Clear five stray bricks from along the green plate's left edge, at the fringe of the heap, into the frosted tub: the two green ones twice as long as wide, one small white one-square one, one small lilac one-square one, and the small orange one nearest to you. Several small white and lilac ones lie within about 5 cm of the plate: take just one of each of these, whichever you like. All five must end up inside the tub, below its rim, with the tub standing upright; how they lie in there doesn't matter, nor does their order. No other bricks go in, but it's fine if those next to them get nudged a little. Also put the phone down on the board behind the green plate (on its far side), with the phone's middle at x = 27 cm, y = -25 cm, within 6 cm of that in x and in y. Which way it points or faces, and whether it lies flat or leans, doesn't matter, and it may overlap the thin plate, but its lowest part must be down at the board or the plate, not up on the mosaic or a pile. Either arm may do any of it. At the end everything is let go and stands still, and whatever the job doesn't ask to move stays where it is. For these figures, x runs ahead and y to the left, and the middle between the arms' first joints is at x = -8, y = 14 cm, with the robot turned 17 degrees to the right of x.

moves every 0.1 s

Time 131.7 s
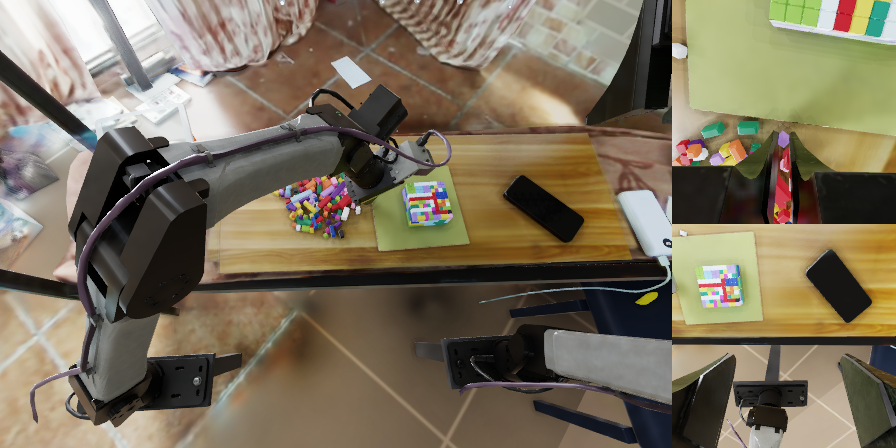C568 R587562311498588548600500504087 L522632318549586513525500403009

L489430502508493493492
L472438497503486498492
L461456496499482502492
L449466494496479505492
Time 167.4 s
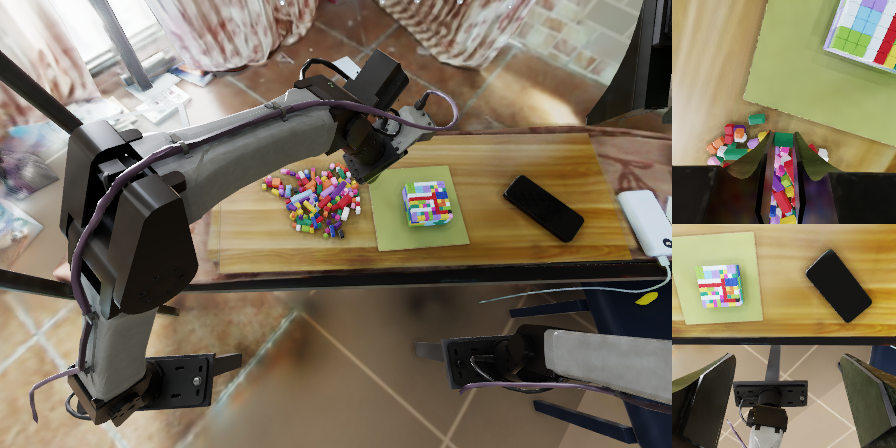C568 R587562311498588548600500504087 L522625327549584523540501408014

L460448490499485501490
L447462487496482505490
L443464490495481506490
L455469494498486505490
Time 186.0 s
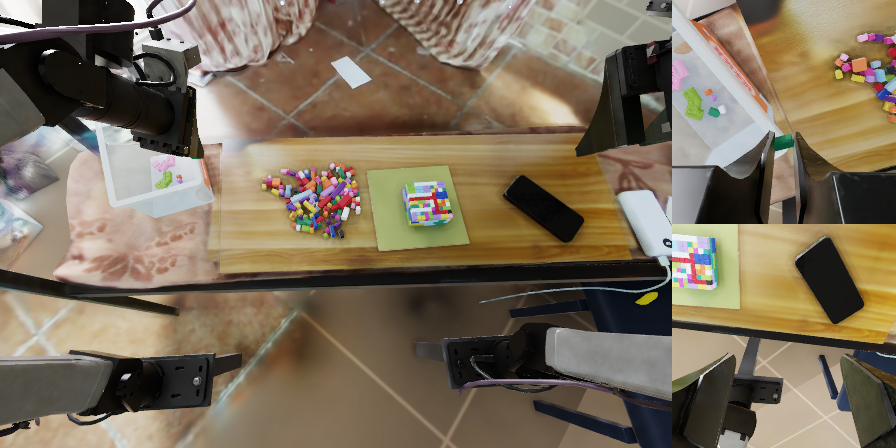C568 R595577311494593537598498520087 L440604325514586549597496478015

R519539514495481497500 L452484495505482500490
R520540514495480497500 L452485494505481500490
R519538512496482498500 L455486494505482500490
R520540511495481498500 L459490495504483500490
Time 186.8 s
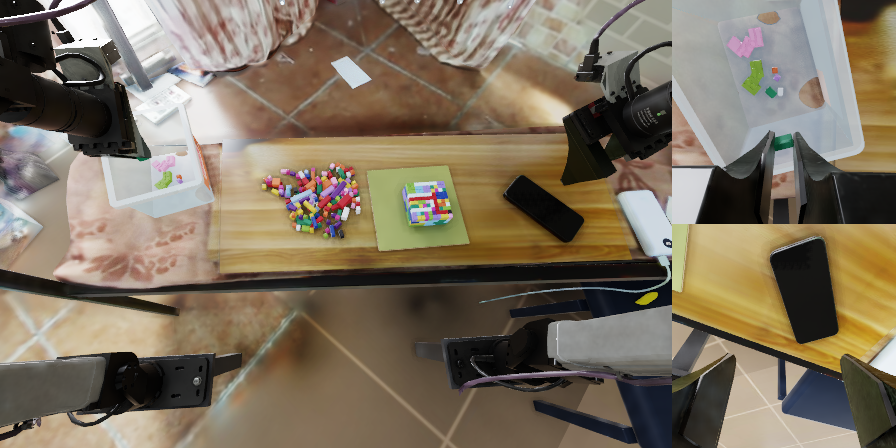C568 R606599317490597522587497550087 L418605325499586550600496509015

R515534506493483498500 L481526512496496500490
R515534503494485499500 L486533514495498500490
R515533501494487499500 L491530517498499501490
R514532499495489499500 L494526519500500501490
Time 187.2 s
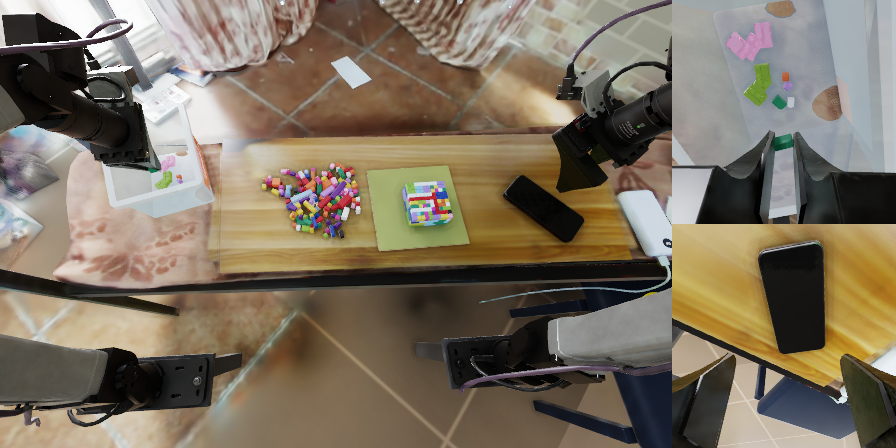C568 R610608319489598517579498561087 L415619327499591540599496512015

R511526499496492499500 L495517517
R509527498496493500500 L496514514502500502490
R508527498497494500500 L497511513503499503490
R508528496497495501500 L497512511503499503490
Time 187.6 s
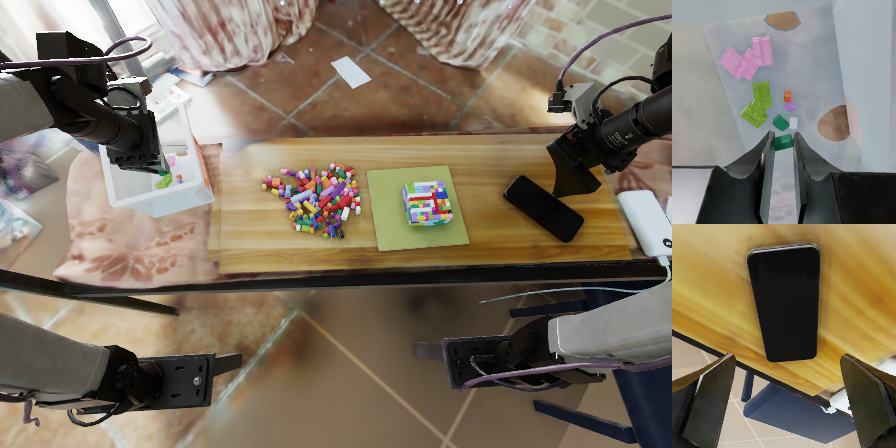C568 R613614320489598516575498566087 L414626330498592538599497512015

R506527496497496502500 L497511509502498503490
R505523496497496502500 L498509506502498503490
R503520497497496502500 L498508504502498502490
R501518496497497502500 L498507503
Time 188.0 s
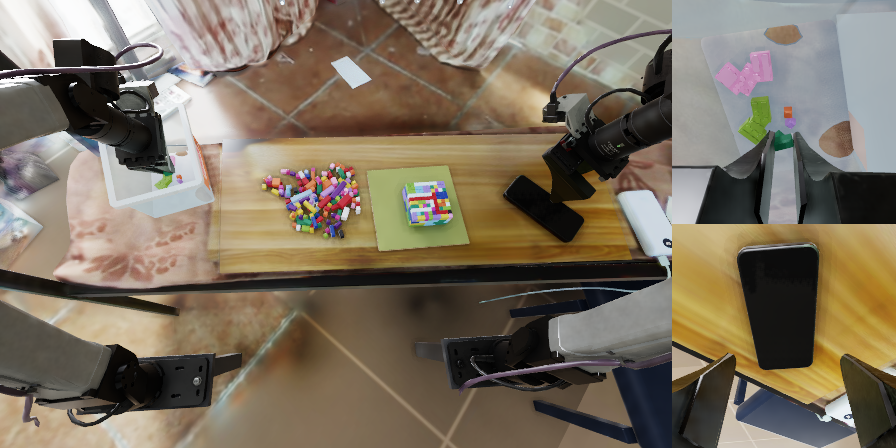C568 R614619320489598515574498568087 L414630332497592539599498513015

R500518496497497503500 L498508501501499502490
R500518495497497503500 L499509501
R500519494497498503500 L499509500
R499516494497498503500 L499506499
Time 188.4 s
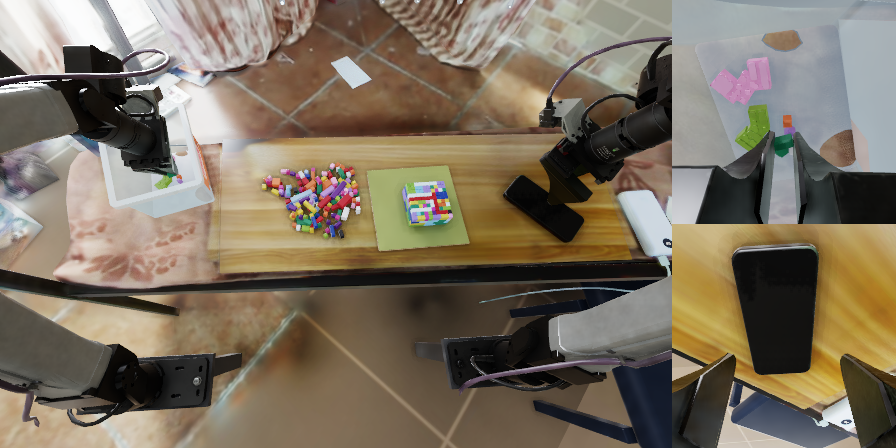C568 R615621320489598515572498569087 L415633333496592539599499513015

R498513495497498503500 L498503499
R498511495497499503500 L498500499
R498510495497499504500 L498500499
R497510494496499504500 L498500498
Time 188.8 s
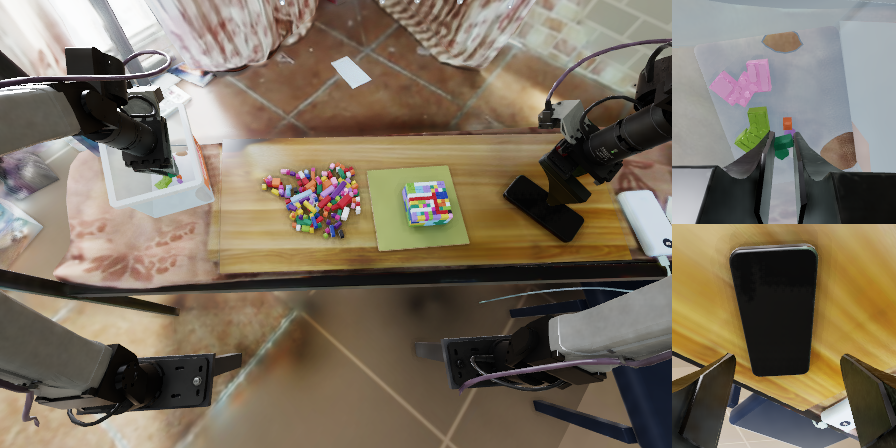C568 R616622320489598515572497569087 L415633333496592539599499513015

R497510494496499504500 L498500498
R496509494497499504500 L498500498
R496508494497499503500 L498500498
R497508494497499503500 L498500498
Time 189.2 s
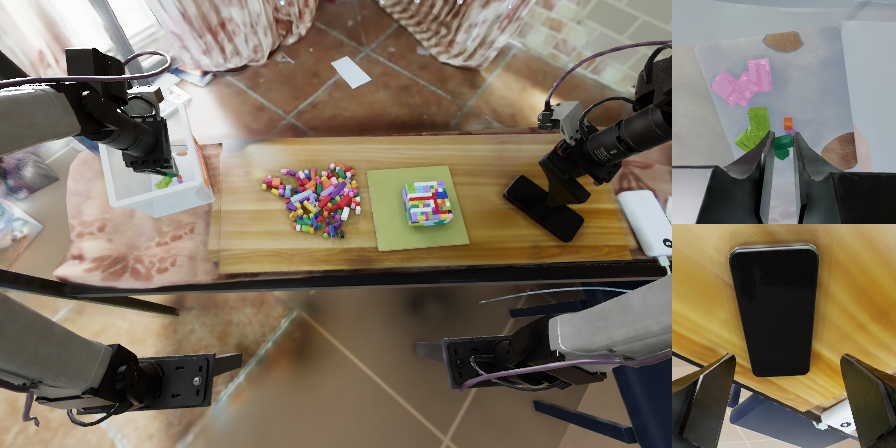C568 R616622320489598515572498569087 L414634333496592539599499513015

R497508494497499503500 L499499498
R496508494497499503500 L499499498
R497508494497499503500 L499499498
R496508494497499503500 L499499498
R496508494497499503500 L499499498
R497508494497499503500 L499499498
R496508494497499503500 L499499499
R498513494498499503500 L499498499500499501514
R499517494499498503500 L499498499500499501514
R501528493501497502500 L499498499500499501512
R504536494503496501500 L499498499
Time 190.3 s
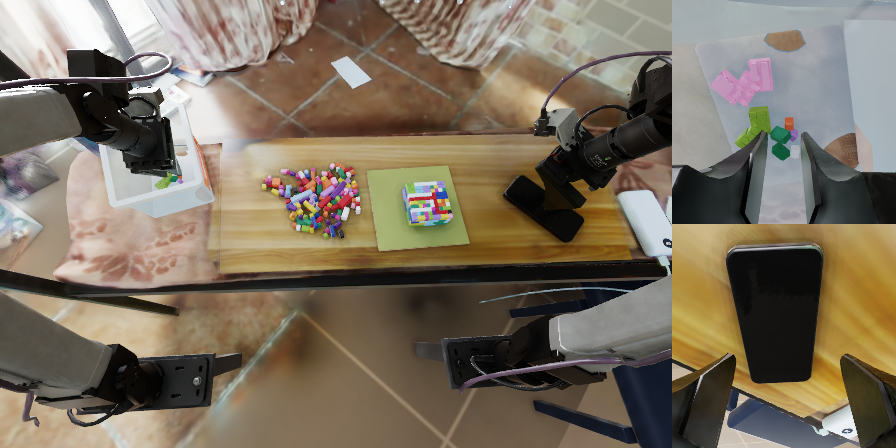C568 R616627319489598515571498570087 L414634333495592539599500514028

R503528496503497501500 L499490498501499500500
R502515501503497501500 L500483497502500500500
R501506505503498501500 L500469494504500501500
R498505502 L500454491505500501500
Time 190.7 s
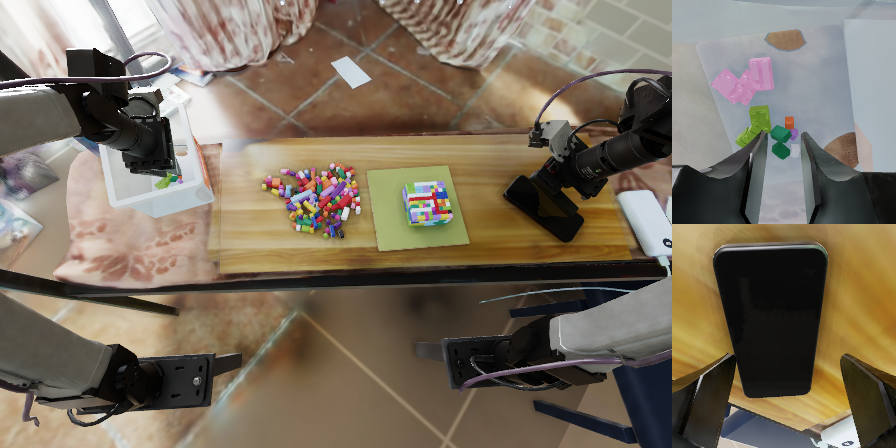C568 R618631319490598518570494571087 L414632332495592539599500514028

R497505499 L501450490506500501500
R496506497499499503500 L501444487507500501500
R496506496498499503500 L501445485507500501500
R495506495498499503500 L502444482507500501500
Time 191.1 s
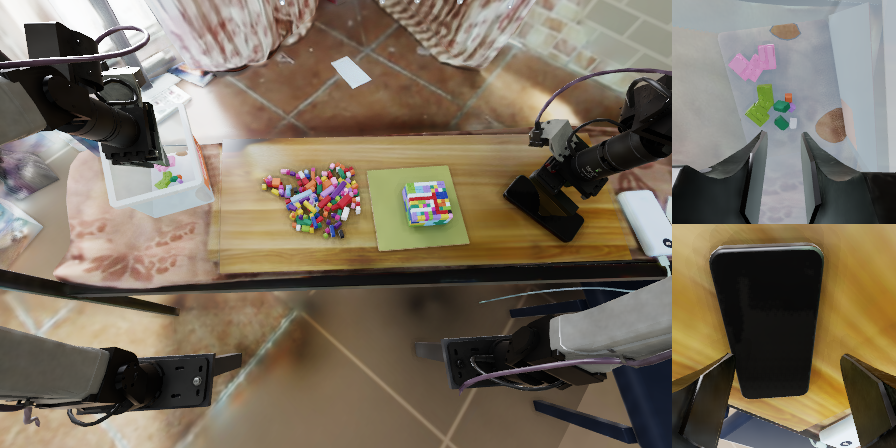C568 R618631319490598519570494571087 L415620330494589545599500514028

R495506495498499503500 L502443479507500501500
R495506495498499503500 L503443477508500501500
R495506495498499503500 L503448478507499501500
R495506495498499503500 L504453477505499501510
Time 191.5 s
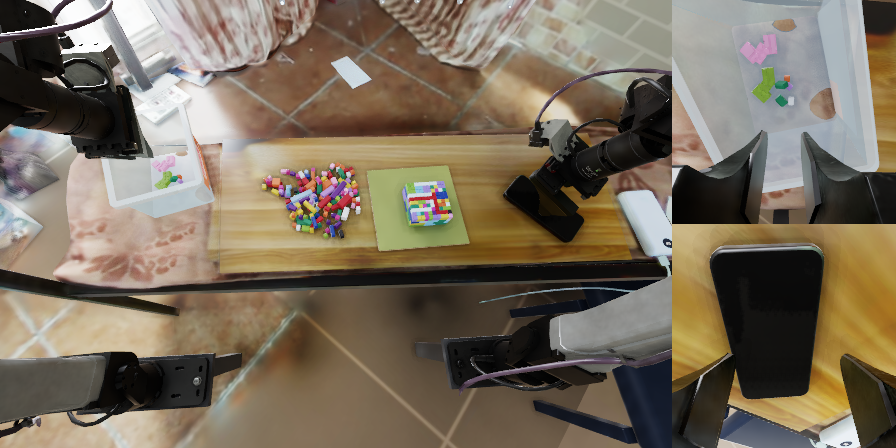C568 R618631319490598519570494571087 L416606325493585552599499513030

R496505495498499503500 L505458475504499501510
R497505496499499503500 L506460474503500501526
R498504497 L507459474503499501521
R498504497 L504465480503499501512
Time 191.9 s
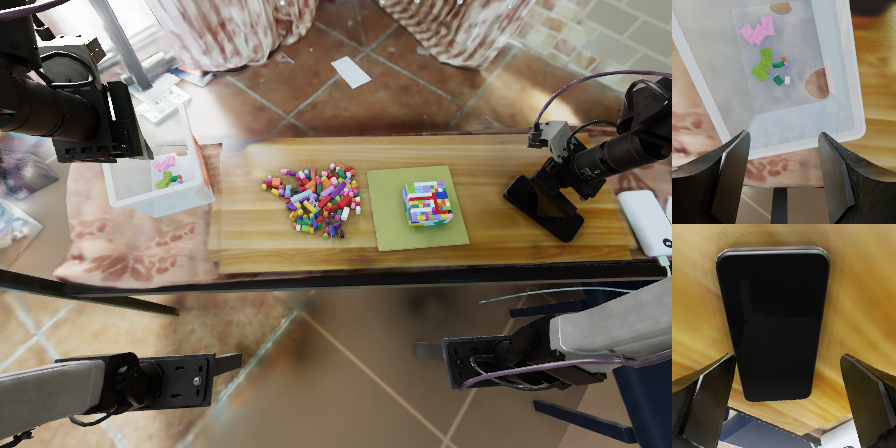C568 R617632319488598519570495572087 L418599319493585552599500513057

R499503498 L504469481503499500513
R500503498 L503472482503499500513
R500503498 L503474484503499500508
R500503498 L501480490503499501500
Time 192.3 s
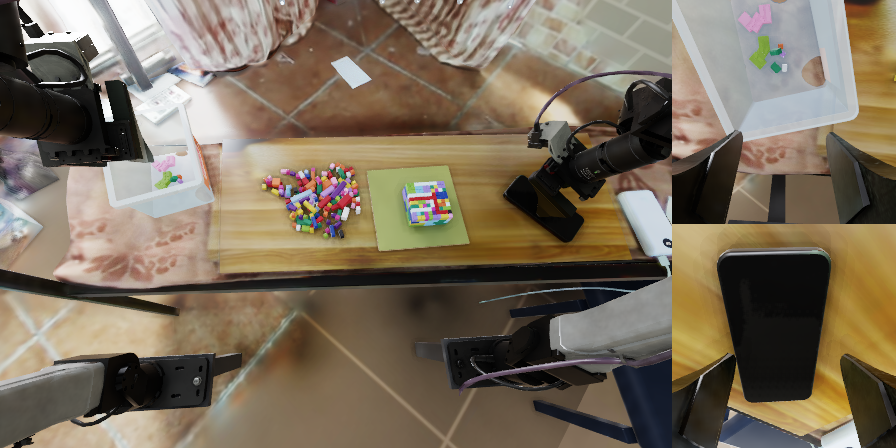C568 R617632319488598519570495572087 L419596315493585552599500513070

R500503498 L500487496502499501500
R500503498 L499491499
R500503498 L499493500
R499502498 L499496501501500500500
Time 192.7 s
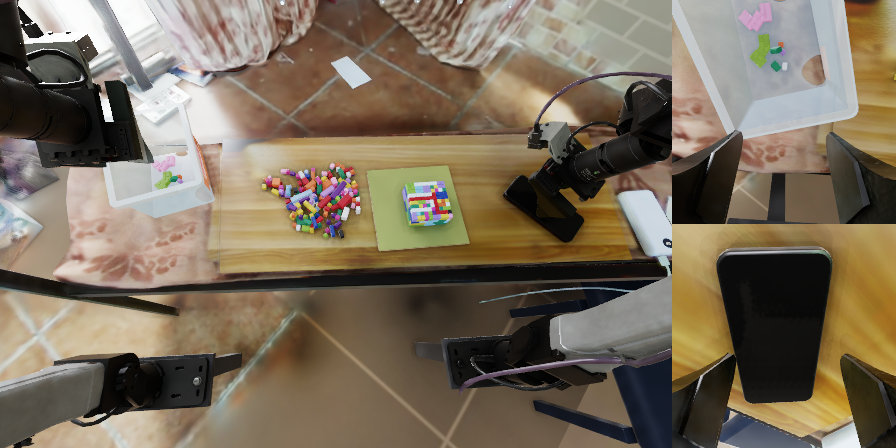C568 R617632319487598518570496572087 L419596315493585552599500514070

L499499502
L499501503
L499499503
L499497502
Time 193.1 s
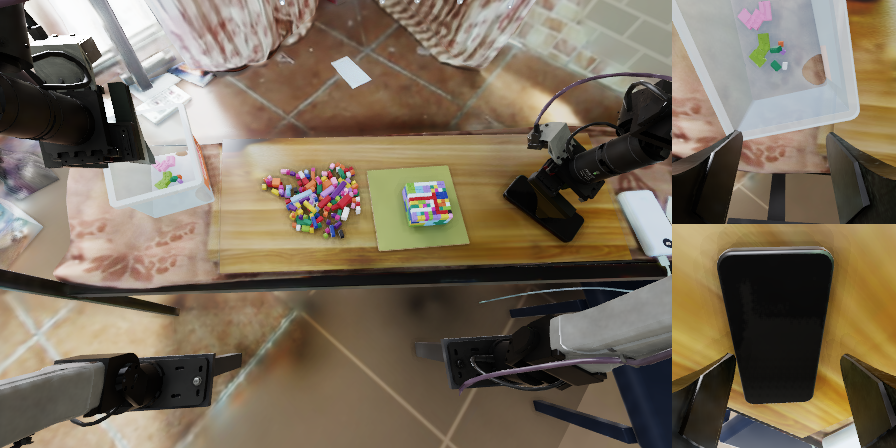C568 R617632318487598518570496572087 L419597315493586550599500514070

L499496502
L499496502
L499496502
L499496502
L499496502
L499497501
L499497501
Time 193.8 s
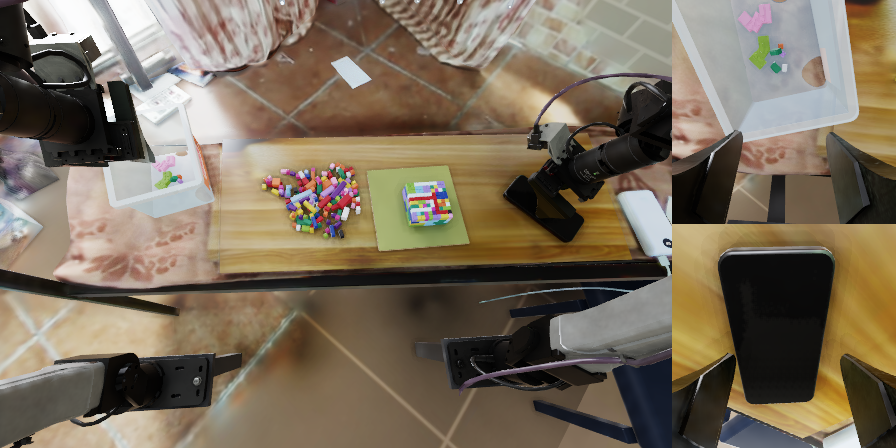C568 R617632318487598518570496572087 L419597316493586551599500514070

L499497500
L500498499
L500498499
L500498499
L499498499
L499498499
L500498499
L500498499
L500498499
R500503499498500500500 L500498499
R499506498 L500498499
R499509497497500501500 L500498499
R499509497497500501500 L500498499
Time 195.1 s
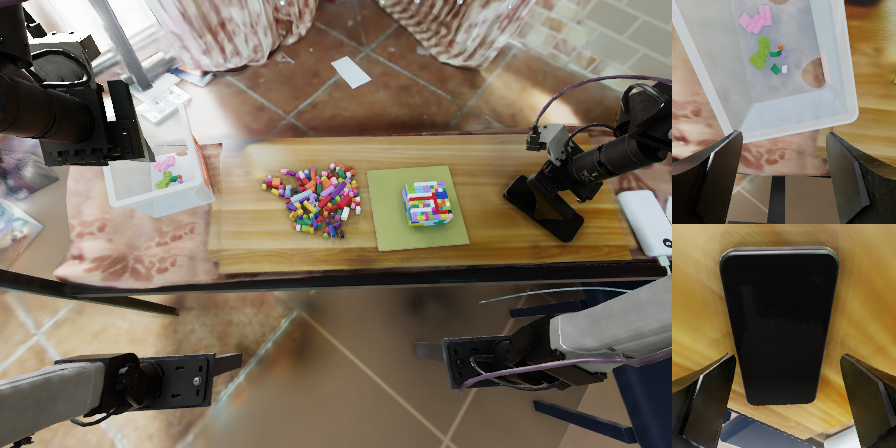C568 R616634318487598517570497572087 L419597316493585552599500514070

R499510498496500501500 L500498499
R499510498496500501500 L500498499
R499510497496500501500 L500498499
R500506498 L500498499
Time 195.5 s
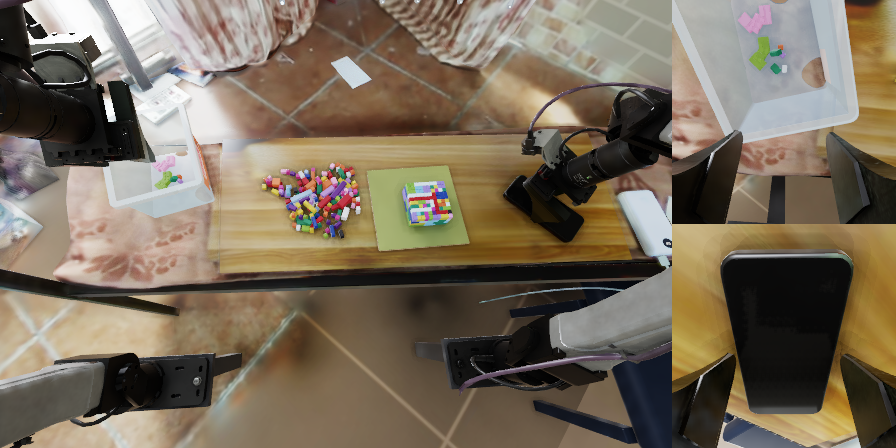C568 R616636317485598514570501572087 L419597316493585551599500514070

R500503499 L500497499
L500497499
L500497499
L501497499
L501497499
L500497500
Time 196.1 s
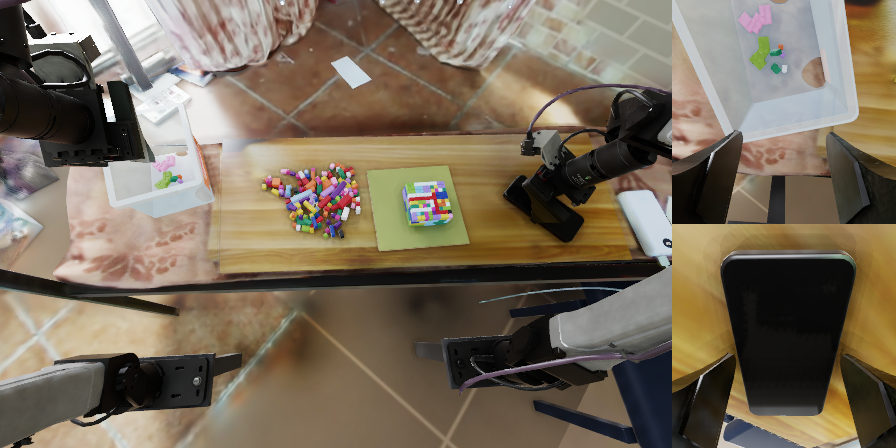C568 R616637317485598513570501572087 L419597316493585552599500514070

hold
hold
hold
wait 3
R502499500500500500460
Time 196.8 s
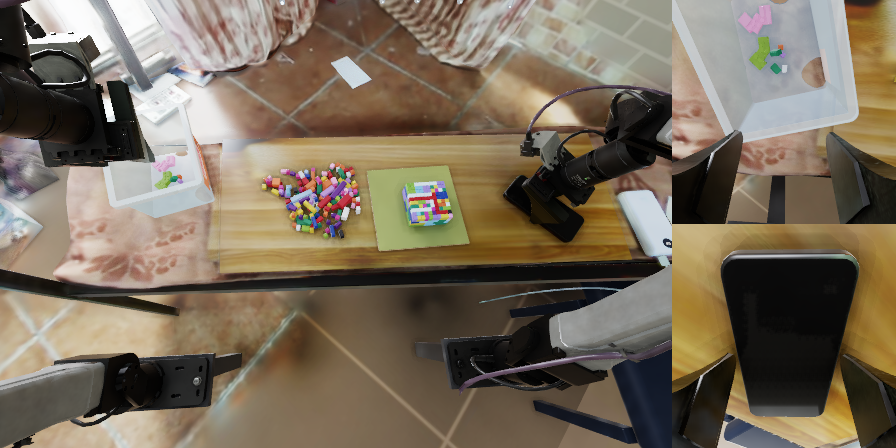C568 R616637316485598512570502572081 L419596316493585552599500514070

R501499501500500500460
R501499501500500500460
R500499502500500500460
R501499501500500500460
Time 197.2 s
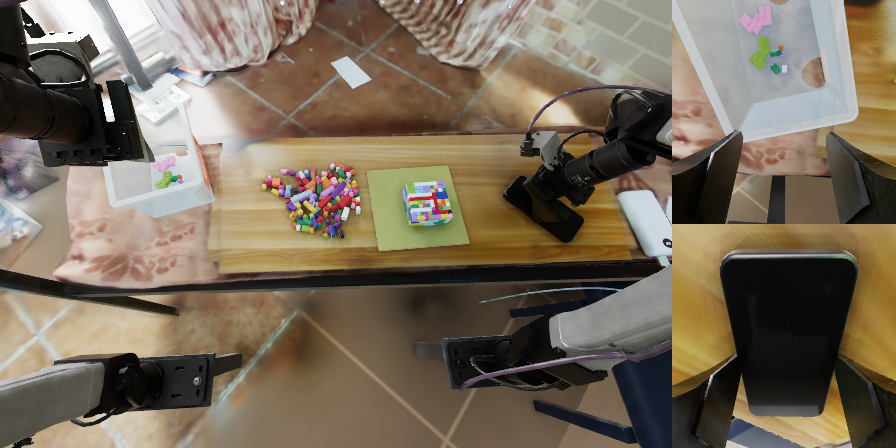C568 R616637316485598512570502572076 L419596316493585552599500514070

R501490501
R501482501
R499465505
R498450511
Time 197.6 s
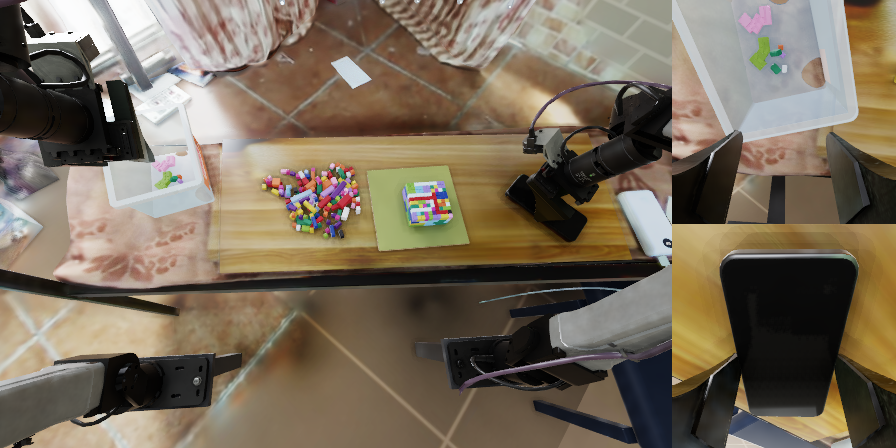C568 R616634317484598510570504572076 L419596316493585552599500514070

R492454521503493499490
R485465526502485499490
R477481530501480500490
R475494533499477500490
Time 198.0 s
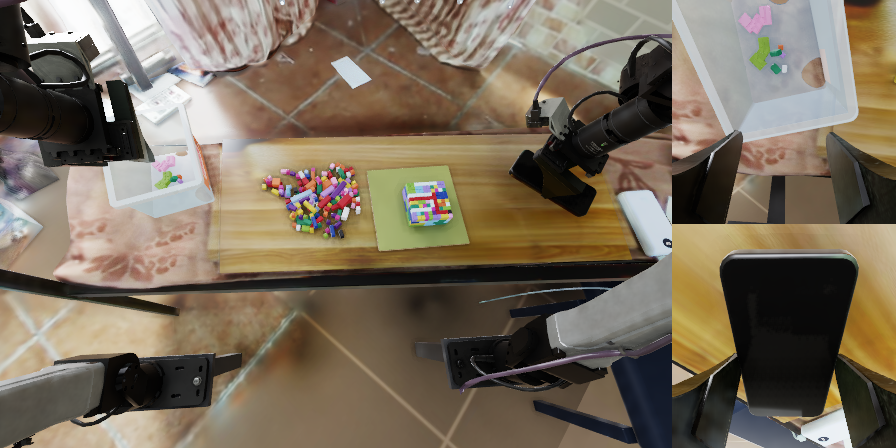C568 R612624326484598511560501580076 L419596316493585552599500514070

R481501527499481501490
R482501529500481500490
R482498533502480500490
R483496531503481500490
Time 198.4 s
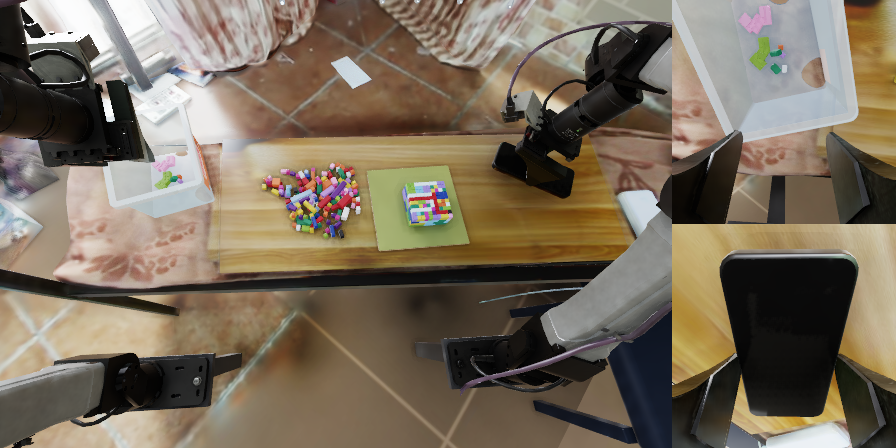C568 R607627335482598505545503589076 L419596316493585552599500514070

R480497534503480500490
R479498533501478500490
R482498529501481501490
R476499527501481501490
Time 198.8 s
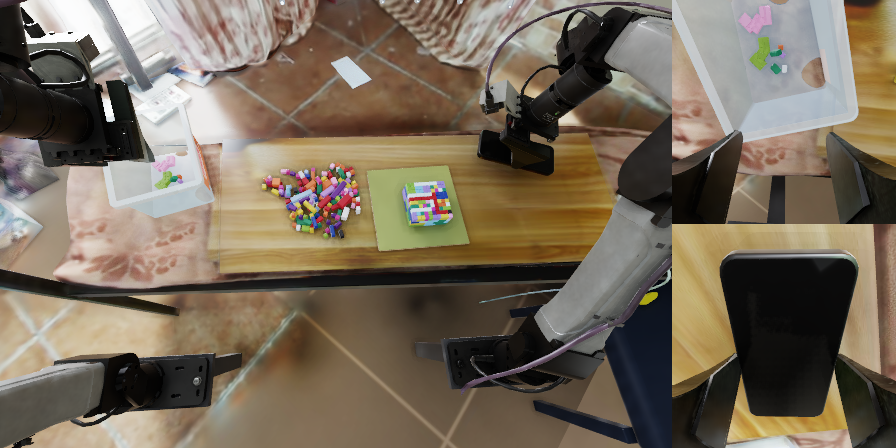C568 R601629346481598503527502596076 L419596316493585552599500514070

R470498522500480501490
R474496517501484501490
R467496513501486501490
R462496507500489501490
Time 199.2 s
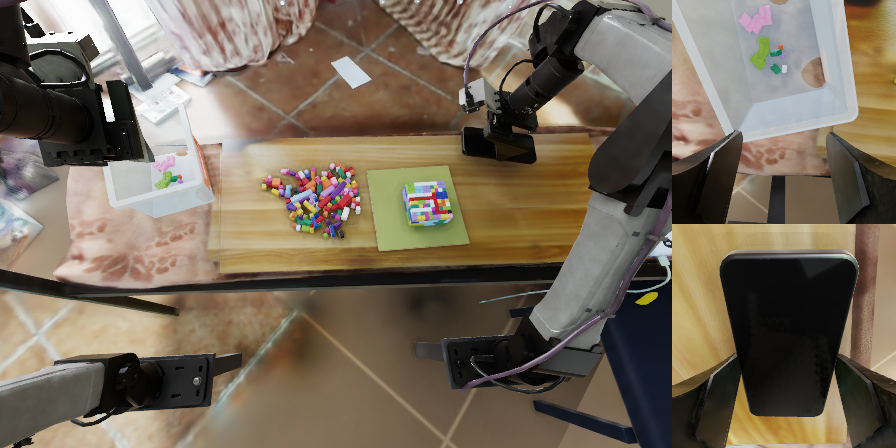C568 R594630351481598500514503599076 L419596316493585552599500514070

R457496509501490501490
R466497508502492501490
R465497506501493501490
R464497506502494501490
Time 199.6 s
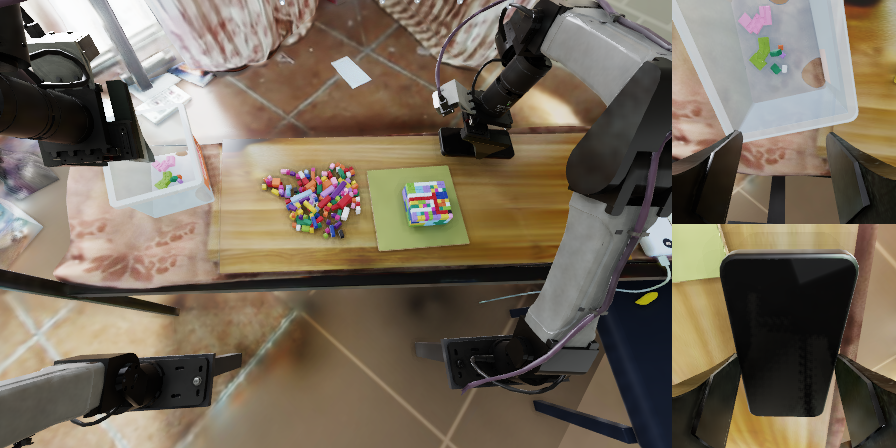C568 R581630352481598497502503600076 L419596316493585552599500514070

R458498507502494501490
R465497507502496501490
R462497508502496501490
R465496509502497501490
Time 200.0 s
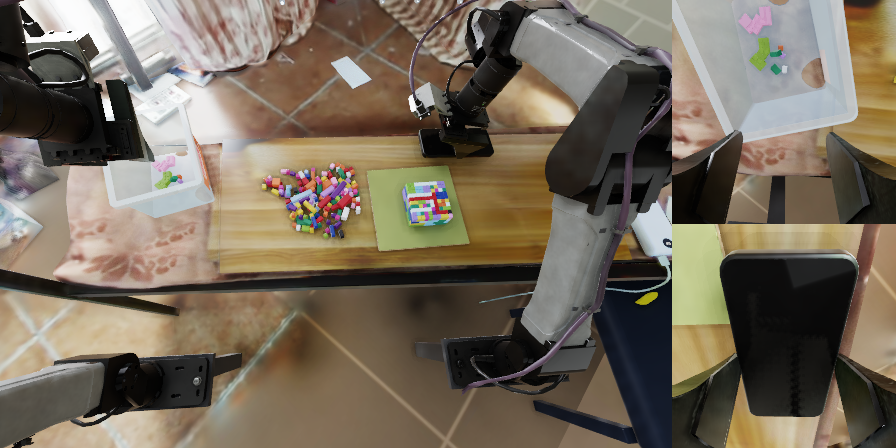C568 R569631353481598496495504600076 L419596316493585552599500514070

R466496508502497501490
R468496505502497501490
R474496502
R484500502
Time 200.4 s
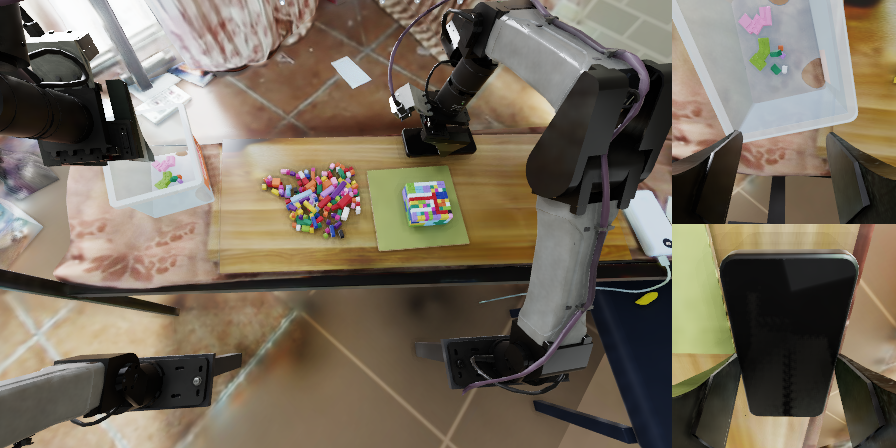C568 R561632354482598495491503600076 L419596316493585552599500514070

R492504503
R497506504
R497508504
R497511504
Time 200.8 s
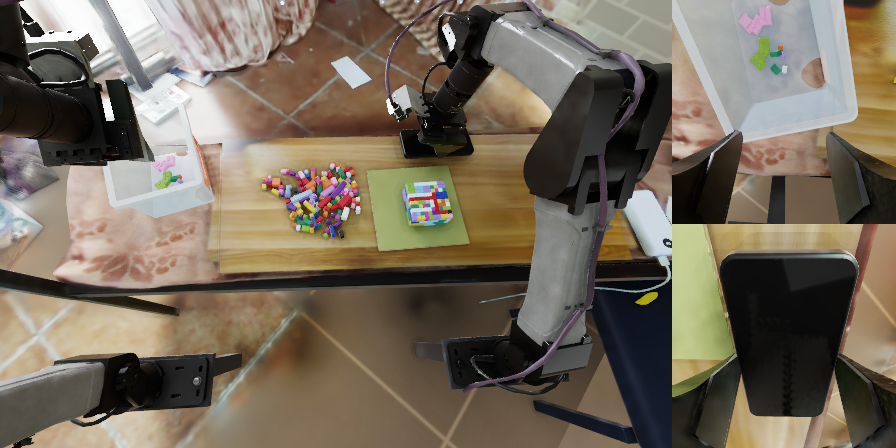C568 R560633353482598495491503600076 L419596316493585552599500514070

R497512504
R497512505
R497510505
R497507505
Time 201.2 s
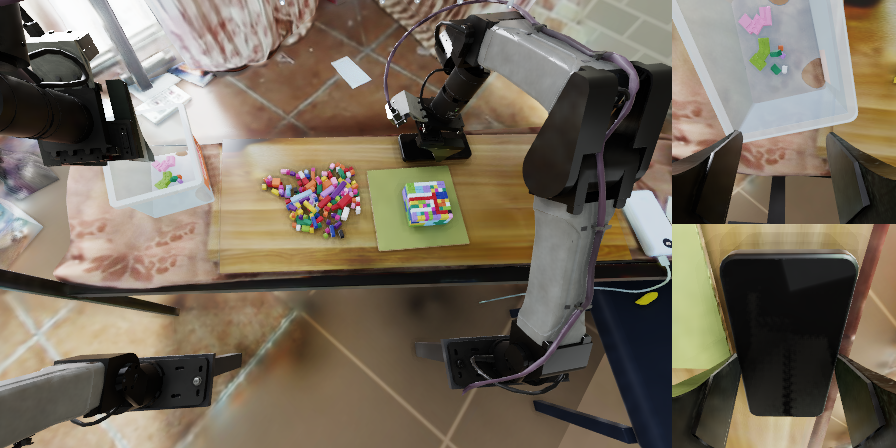C568 R560636353482598495491504600076 L419596316493585552599500514070

R497504505
R497502505
R497502504
R497502503
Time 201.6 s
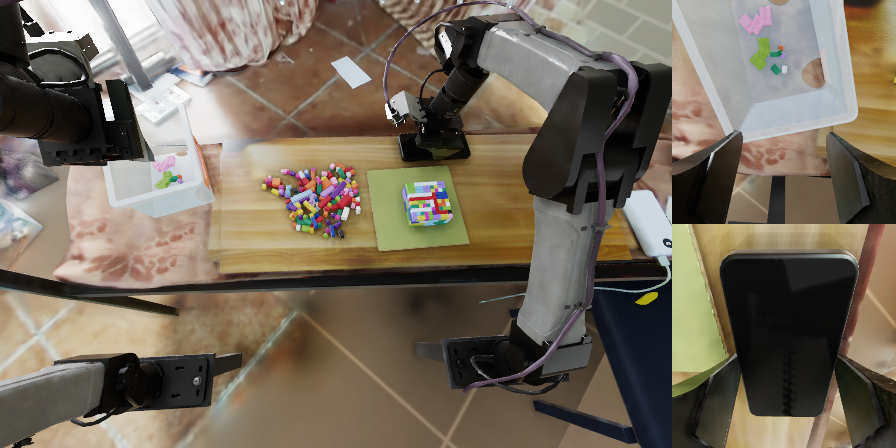C568 R560637354481598496491503600076 L419596316493585552599500514070

R497502502
R497501502
R497501502
R497500502
R497500502
R497501502
R497501502
R497500502
R497501502
R497501502
R497501502501500501514
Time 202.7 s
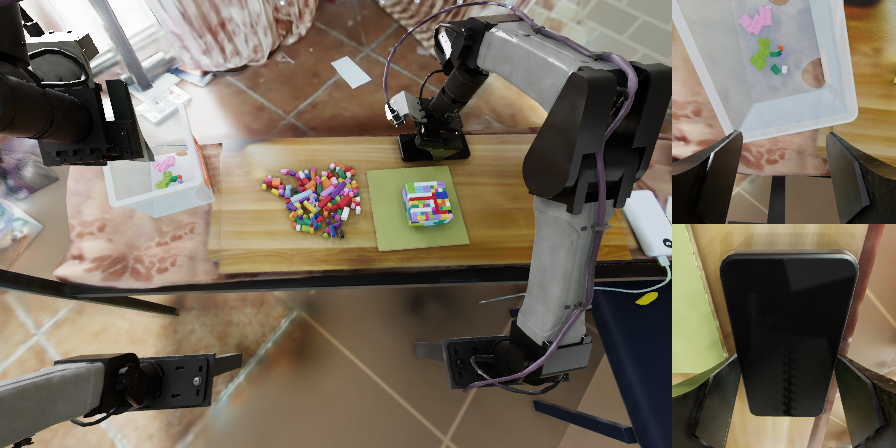C568 R560637354481598496492503600076 L419596316493585552599500514070

R497501502501500501509
R497500502501500501508
R497500502
R497500502
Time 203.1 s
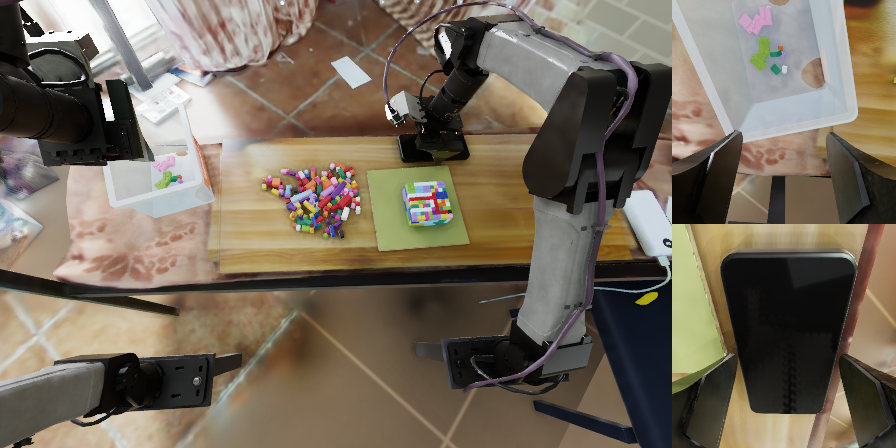C568 R560637354481598496492503600084 L419596316493585552599500514070

R497501502
R497487505504500501500
R497474508507500502500
R499467509509500502500
R502460510511500503500
R509461510511500503500
R514466510509499502500
R525474499507499502500
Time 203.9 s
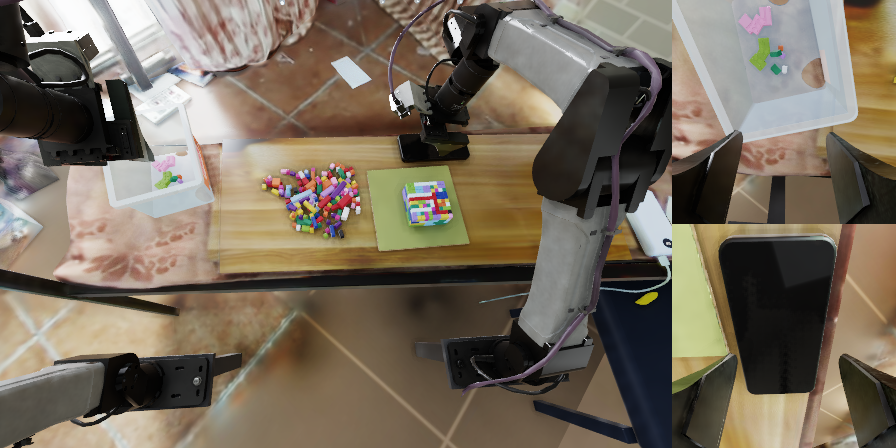C568 R562631355481598501492498600084 L419596316493585552599500514070

R534480489505499502500
R527480489505498502500
R521475487507497502500
R515474483509496502500
